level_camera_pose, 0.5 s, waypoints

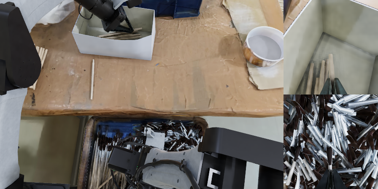R 21 673 47, 6 99 15, 99 -5 -9, 4. L -50 498 440, 62 78 2, 28 -19 -94, 5. Camera 553, -2 92 39, 100 2 0
R505668262506599515599495491004 L488624360562578502528481406005

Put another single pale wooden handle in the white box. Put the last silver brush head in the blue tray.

R500669262501599517600500491000 L488627360565576501524481405000
